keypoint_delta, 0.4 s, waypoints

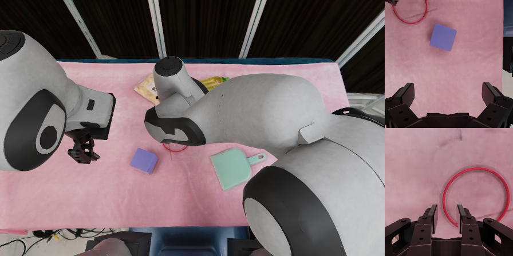R -60 783 336, -1 100 -1, -5 -1 -100, 25. L -236 545 180, 1 100 -4, -6 -4 -100, 85. Camera 846, 0 93 36, 100 0 0

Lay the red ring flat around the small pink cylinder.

R495508503502499499502500508
